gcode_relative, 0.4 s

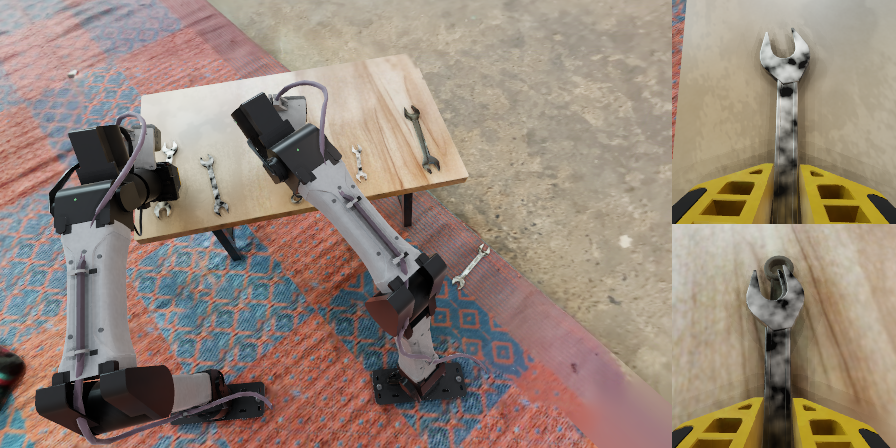R 425 -1 314, 71 -4 -71, -6 -100 1, 13. L 396 259 302, 70 0 -71, 1 -100 0, 11. Camera -39 -49 876, 46 -2 -89, -9 -100 -2

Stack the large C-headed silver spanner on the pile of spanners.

T1 G91 G1 X3.3 Y1.1 Z5.8 A0.7 B-1.7 C-0.2 S29.4
T2 G91 G1 X0.0 Y0.0 Z0.0 A0.0 B0.0 C0.0 S0.0
